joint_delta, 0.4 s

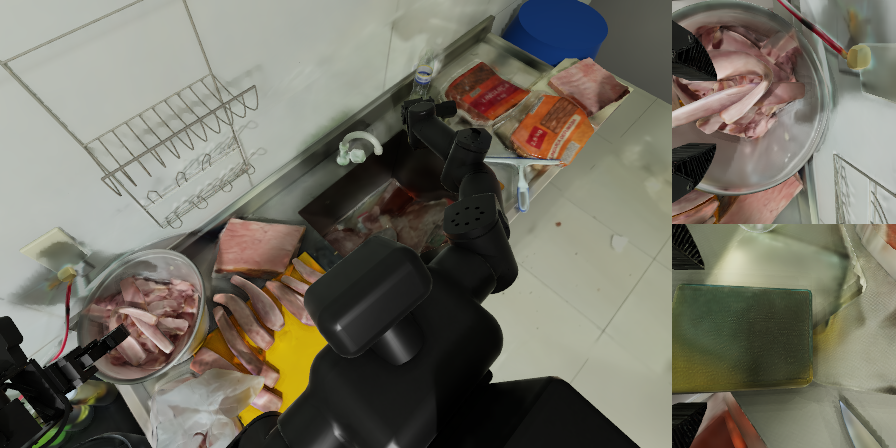R joints -49 -53 49 -37 -157 -20 -51, 467 -728 6, 17 -38 -91, -76 53 -37, 105. L joints 49 86 73 -108 125 77 18, 404 364 303, 45 -36 -82, -27 -93 26, 56. Camera 7 115 1033, 33 -31 -89, -69 -72 0

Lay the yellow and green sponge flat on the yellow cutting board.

R476526509566507532514499 L500500500500500500500501
